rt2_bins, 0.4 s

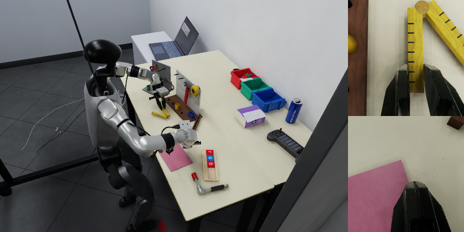R 291 -197 38, 11 56 -82, 98 -22 -2, 0. L 304 115 21, 5 -59 -81, -99 -12 2, 15. Camera -80 -961 913, 30 71 -64, 92 -39 0

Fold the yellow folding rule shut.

0 135 105 126 112 131 115 255 130 132 123 128 126 121 255
